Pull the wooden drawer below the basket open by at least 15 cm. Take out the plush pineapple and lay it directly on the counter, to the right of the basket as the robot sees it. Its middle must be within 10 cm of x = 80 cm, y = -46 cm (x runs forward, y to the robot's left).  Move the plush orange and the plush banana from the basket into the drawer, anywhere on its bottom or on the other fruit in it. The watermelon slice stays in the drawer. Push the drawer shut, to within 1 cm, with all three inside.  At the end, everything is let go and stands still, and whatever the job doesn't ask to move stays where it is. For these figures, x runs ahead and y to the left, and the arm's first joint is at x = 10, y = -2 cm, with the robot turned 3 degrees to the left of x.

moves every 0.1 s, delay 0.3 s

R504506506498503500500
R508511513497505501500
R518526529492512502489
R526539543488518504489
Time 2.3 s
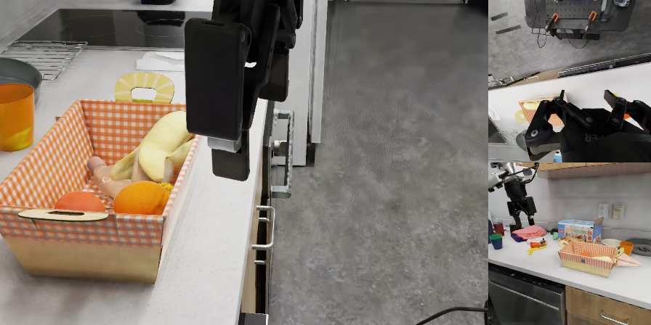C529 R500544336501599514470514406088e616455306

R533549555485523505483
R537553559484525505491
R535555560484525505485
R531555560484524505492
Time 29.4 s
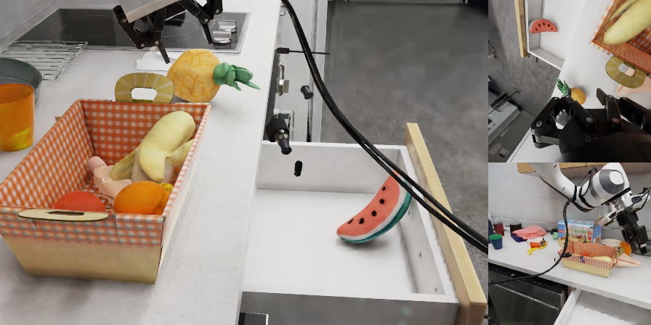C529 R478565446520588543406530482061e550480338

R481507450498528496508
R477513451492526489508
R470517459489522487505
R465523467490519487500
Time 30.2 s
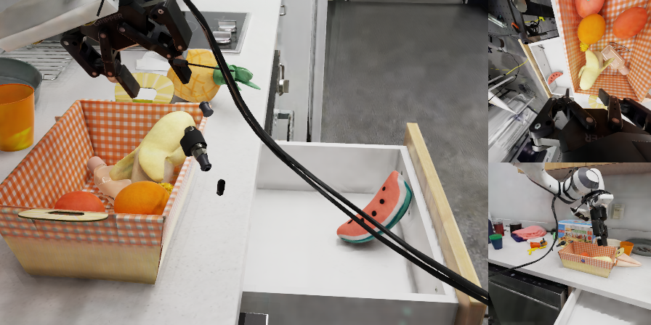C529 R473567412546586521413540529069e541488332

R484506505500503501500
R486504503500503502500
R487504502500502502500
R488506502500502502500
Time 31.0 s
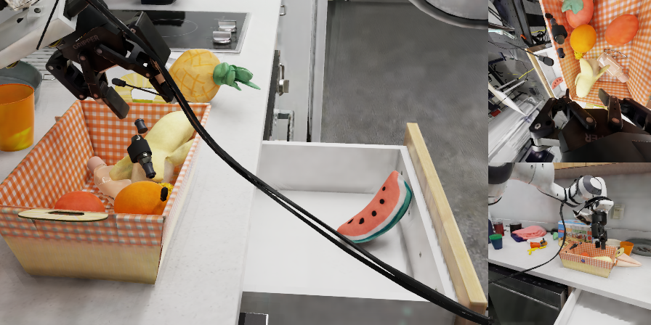C529 R471572412552584516417545533069e535500338

R493492499
R497494499
R501498499
R502499499
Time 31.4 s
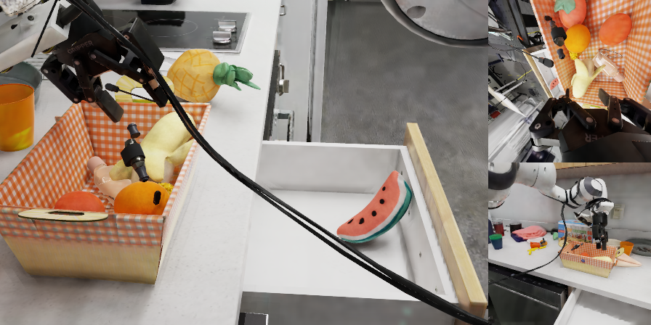C529 R468572413550585517416543534069e534503339

R502500499
R502500499
R502500499
R502500499
R502500499
hold
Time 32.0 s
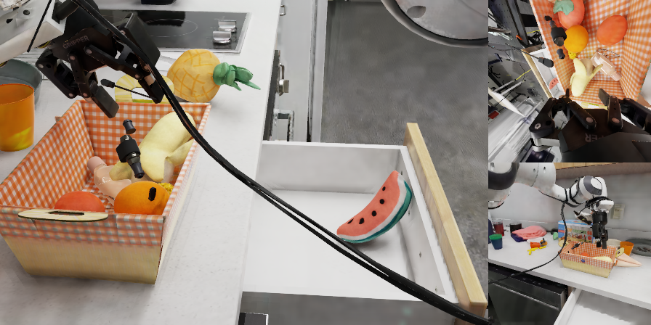C529 R467571413549585517416542533069e534502339

hold
hold
hold
hold
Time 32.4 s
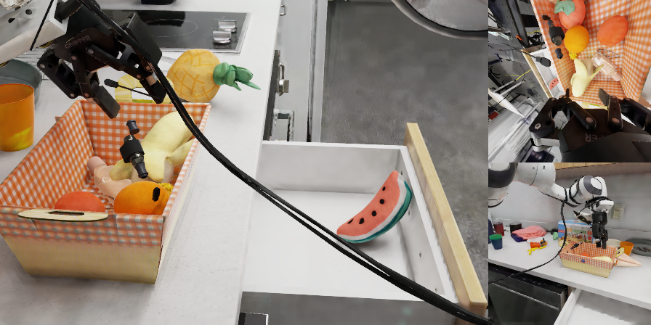C529 R468571413549585517416542533069e535501338

hold
hold
R504505506
R508511510500501499500
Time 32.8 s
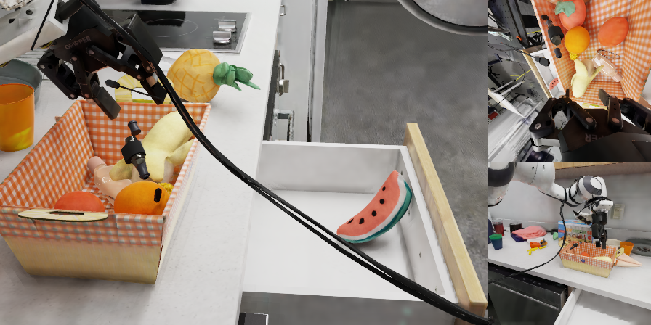C529 R468572412549585517415542533069e535501338

R512516513
R514518515
R513519513
R512518509
R509512505
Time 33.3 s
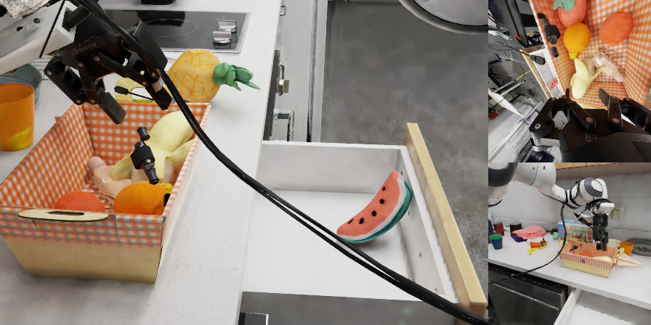C529 R470575415550585516416542534069e535501338

R507509503
R506506502
R506505502
R506506502
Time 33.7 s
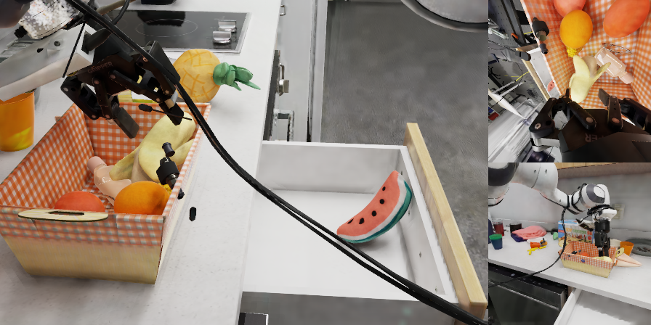C529 R473581417550585516416543534069e535500339

R506506502
R505507502
R504505501
R503502501
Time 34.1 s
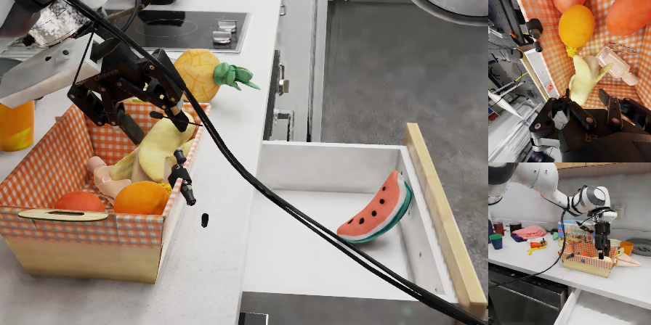C529 R474583417550585516416543534069e536500338

R502499501
R501497501
R501497502
R501498502
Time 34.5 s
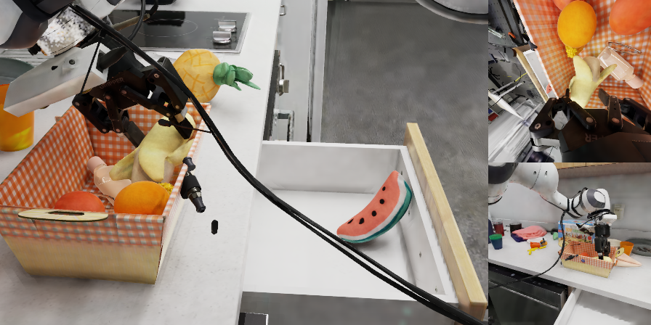C529 R475585417550585516416543534069e536499338

hold
hold
hold
hold
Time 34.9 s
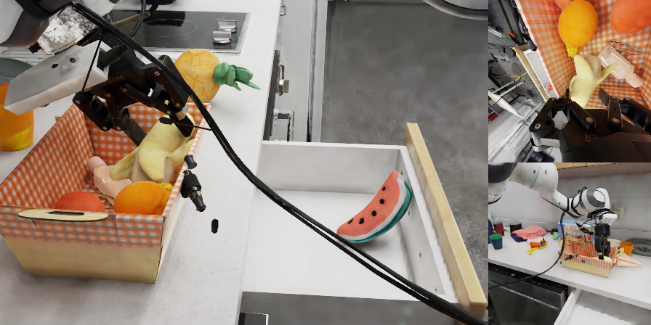C529 R475584417550585516416543534069e536499338

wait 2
R499500500500500500460
R499500500500500500460
R499500500500500500460
R499500500500500500460
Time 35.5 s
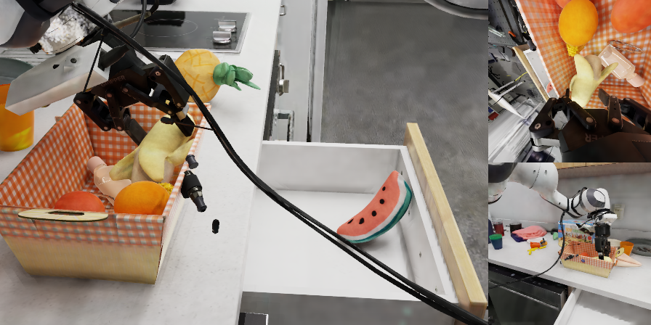C529 R475585418550585517416543534065e536499338

R500500500500500500460
R500500500500500500466
R500500500500500500468
R500500500500500500468
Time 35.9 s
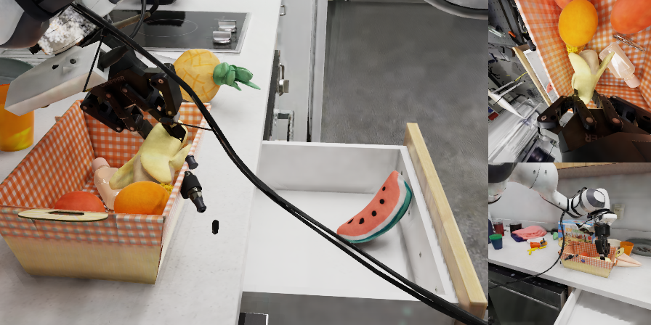C529 R475585417550585517416543534032e536499338

R500500500500500500468
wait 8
R498491501
R497482501
R497471501502501507490
R499462500503502514490
R504451499505504525490
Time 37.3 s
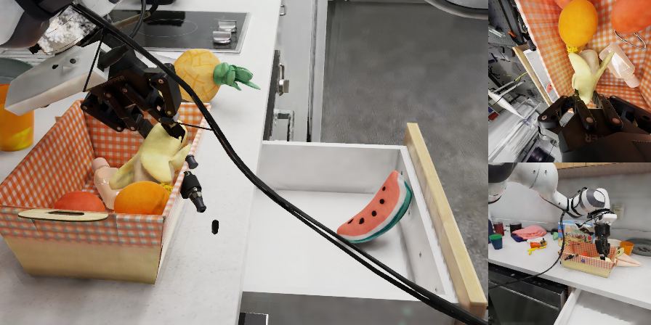C529 R475584418550585517416542534032e537497337

R511444495506505532490
R522446490506505536490
R533453484504505537490
R558474476497500525490
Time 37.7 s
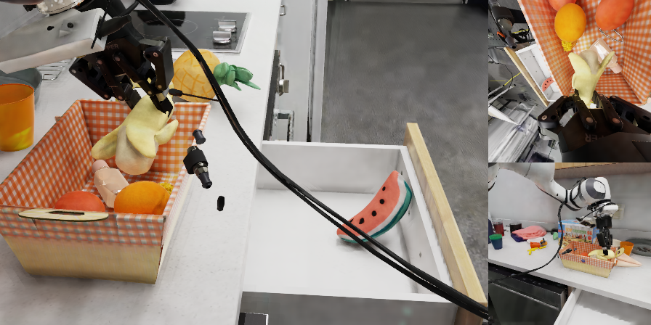C529 R470572421531592523410521538032e545486335

R581497470491495512490
R596517471489489503490
R596517477489484500490
R596514482489482500490
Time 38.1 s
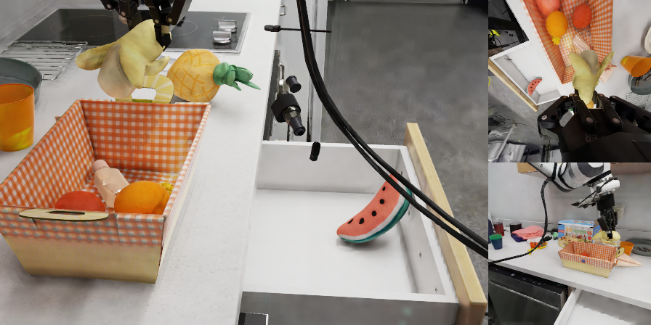C529 R478555421502596526409491540032e566466330

R596511486490481500490
R594515488489480500490
R592521488489478500490
R582536490491482501490
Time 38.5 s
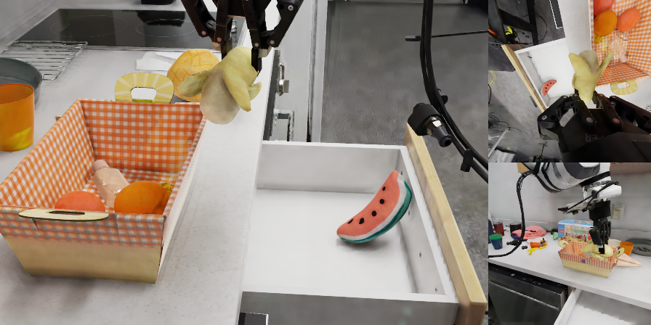C529 R505561415502599516403498526032e587457328

R573549493494487502490
R555565496496493502490
R540575499498496502490
R526583503
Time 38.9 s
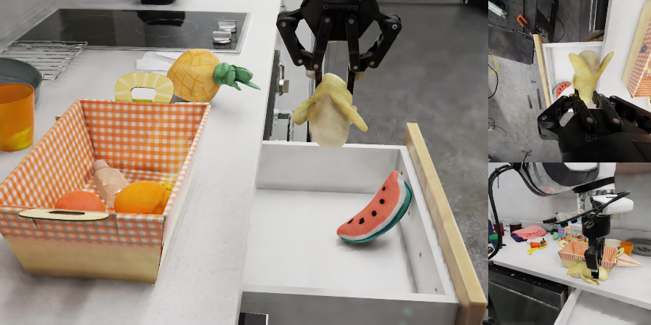C529 R530571412502600507400501508032e600455328

R519588508
R516591515
R514592520502501496490
R511583523503500496490
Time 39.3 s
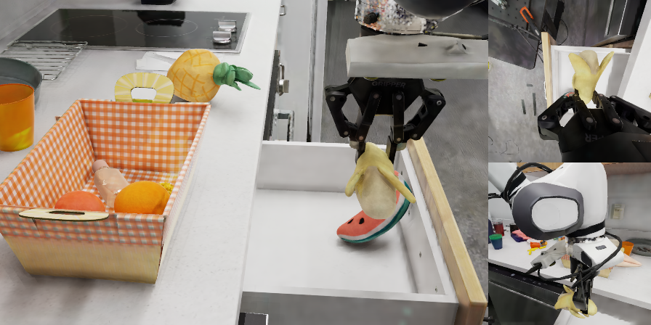C529 R539594406497600503400497504032e594457331

R508573523503500496490
R505555523502500497490
R503541519
R501529520
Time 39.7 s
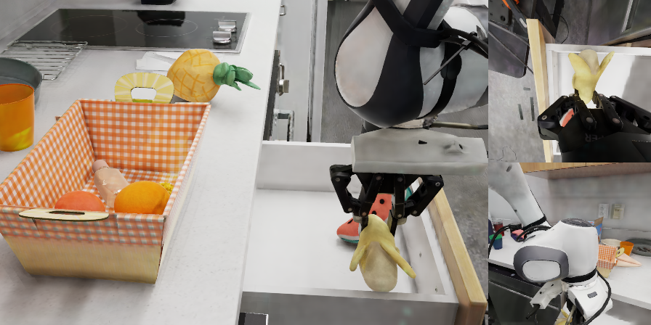C529 R542618407499600505400499504032e574464338

R500522520
R500514520
R501509519
R502505518501501501527
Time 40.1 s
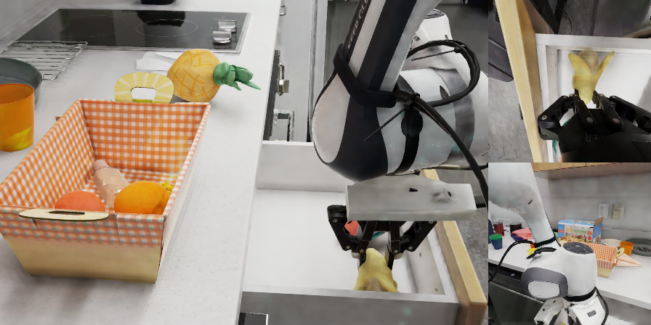C529 R542629407501600505400501504032e564471344

R502503517501501501527
R502502517501501501527
R502502517501501501518
R502503515500501501508
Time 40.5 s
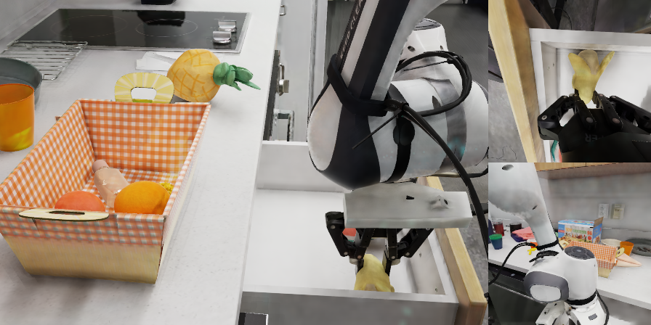C529 R542631407501600505400501503041e563473346

R502503510
R501503504
hold
R498500497
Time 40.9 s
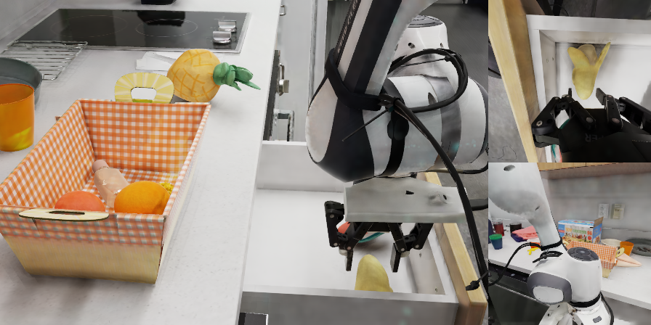C529 R543631412500600506400500504059e563473347

R498499496
R499498497
R500498498
R500498498
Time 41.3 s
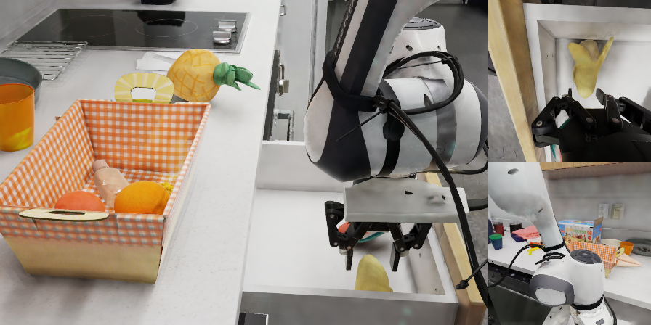C529 R542632412500600506400500504059e562474348

R500498499
R500498499
R500497499
R500497499
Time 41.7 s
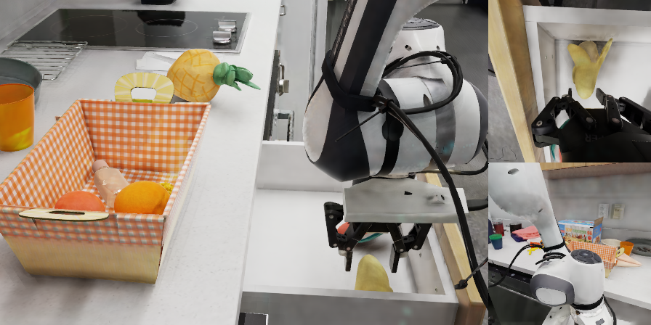C529 R542632412500600505400500504059e562474348

R500497500
R501498500
R501498499
R502499499
R502499499
R502500499
R502500499
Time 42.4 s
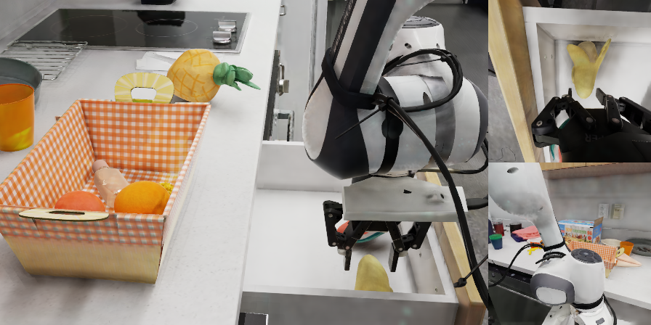C529 R542631412500600505400500504059e563474348

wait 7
R500490500
R500480500
R497456498501499499500
R494435496501498498500
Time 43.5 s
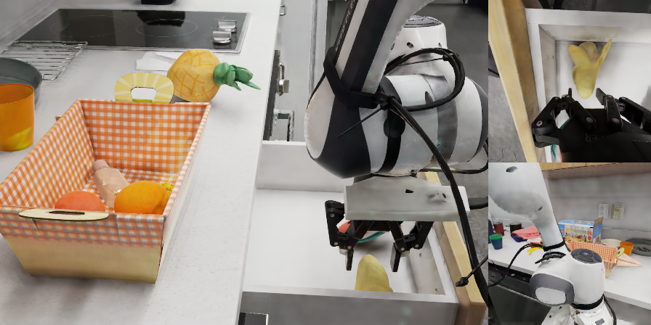C529 R543631412500600505400500505059e564473346

R490420491500497497500
R487413486500496496500
R486410484500496496500
R486409484500496496500
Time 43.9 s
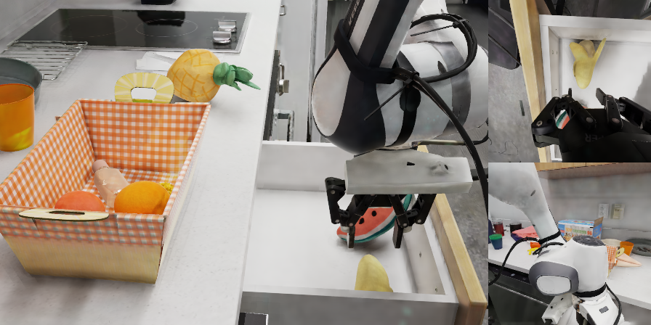C529 R542617413504600507400504502059e570466339

R478411484500496496500
R469411487501495495500
R453420487503494493500
R439430487504492491500
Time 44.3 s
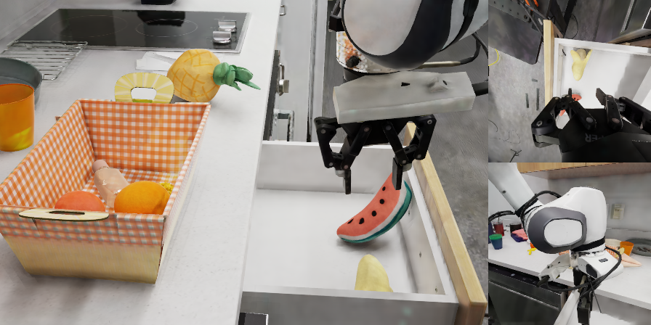C529 R538592408510599505401510496059e589457331

R425451485506492489507
R417468484506492487507
R410486484506493486509
R406498485506493486500
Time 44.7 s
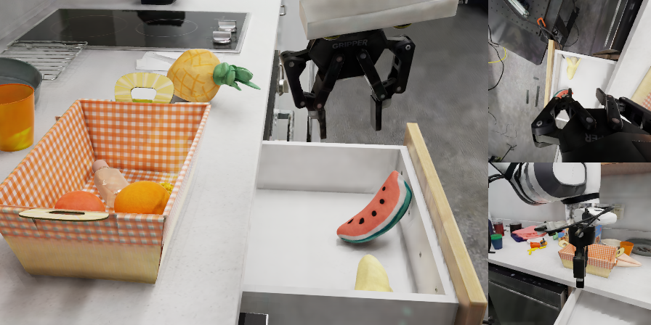C529 R524570400513599505402514487060e598455328

R403506487506493486510
R401509486505493486507
R401512486505492486505
R401514486505490485500
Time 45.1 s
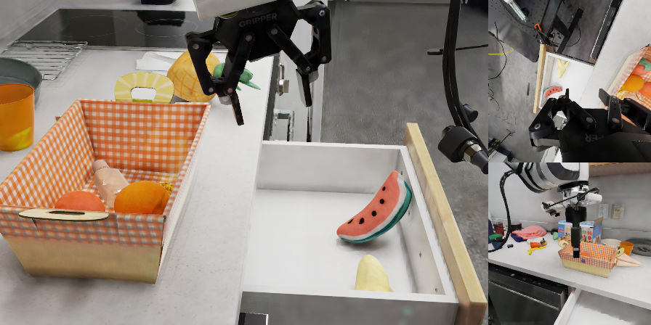C529 R500564391522597510405523479072e582458325

R415522490505484481500
R428531493505480476500
R446533499504482479500
R459532504503485482500
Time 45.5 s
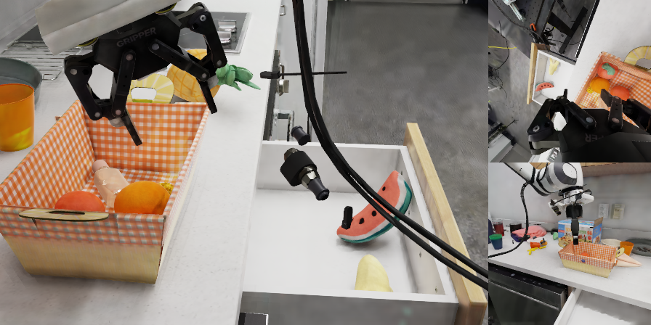C529 R476565383533593516411536472077e558469321

R472523509503490488500
R481514511502494493500
R487508510501496496500
R490506508501497498500
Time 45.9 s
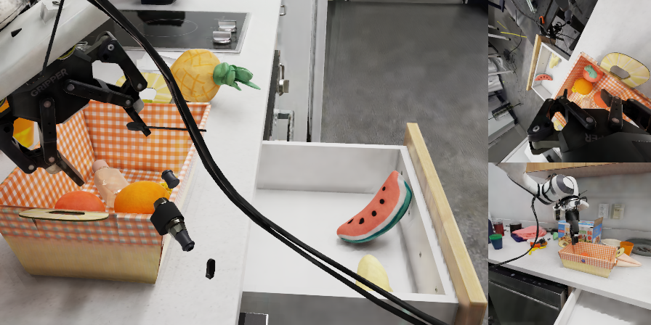C529 R465572380546586524424552462077e543483319

R491507505501497498500
R492509503501497498500
R493510502501497498500
R494508502
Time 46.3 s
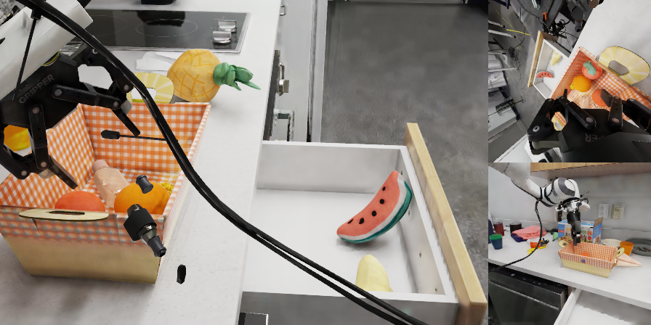C529 R464572382547585525425553461077e539487320

R496505502
R498501501
R500498501
R501497500
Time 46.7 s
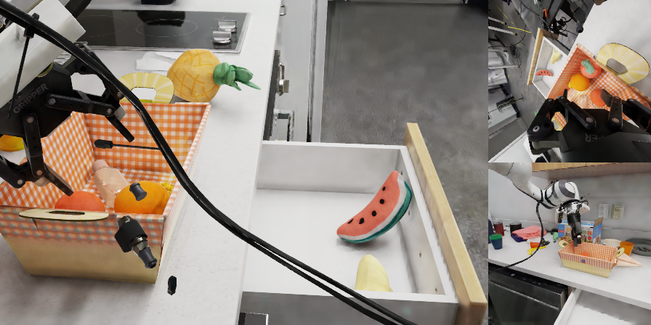C529 R462575382548583527427555459077e537490320

R501497499
R502498498
R502499498
R502499498
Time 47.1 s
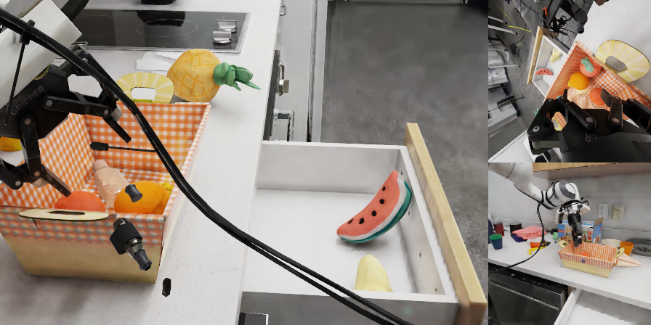C529 R462575383548583527427555459077e537490320

R502499498
R502499498
R502499498
R508510502499497501500
R514521505499493502500
R517529508499492502500
R518530508499493502500
R517527506499495502500
R511517503500497502500
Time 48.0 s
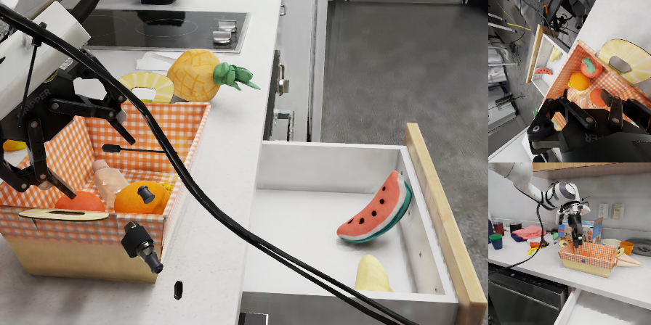C529 R464578384547584528429555456077e538489320

R508513503500498502500
R506511503500498503500
R505511504501498503500
R504509504501498502500
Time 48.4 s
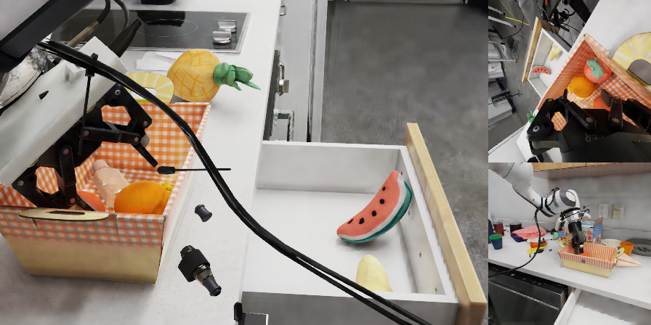C529 R468585386547584528430555453077e540487320

R504509504
R503509504
R503509504
R503509505
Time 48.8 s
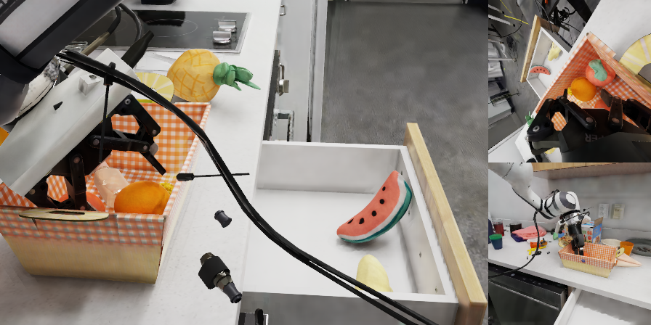C529 R470587387546584529431554453077e540486320

R501507505
R500505504
R499503504501500503460
R499502504501500503460
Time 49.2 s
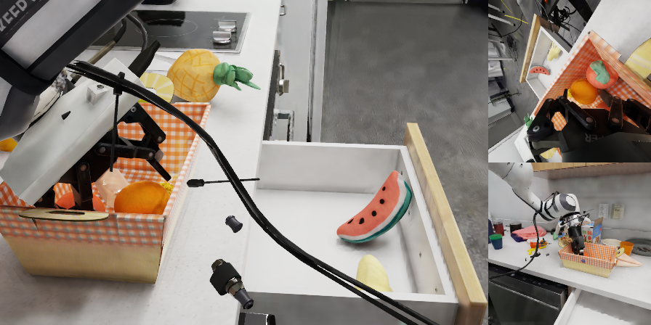C529 R471589387546584529431555452077e540486320

R499501504501500503460
R499501504501500503460
R499501503501500502460
R500501503501500501460
